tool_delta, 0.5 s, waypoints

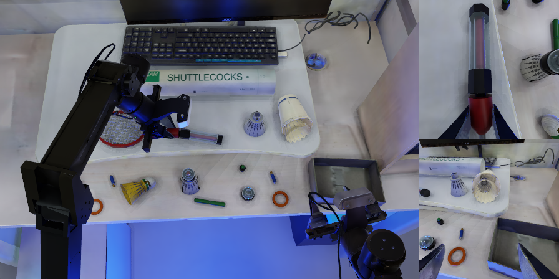R 251 779 240, -24 33 91, 97 5 24, 77. L -99 820 416, 49 87 -5, -10 0 -100, 24. Camera 909, 0 90 43, 100 1 0

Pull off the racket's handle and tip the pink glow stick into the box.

R564404506568456523483 L627549499519517577476
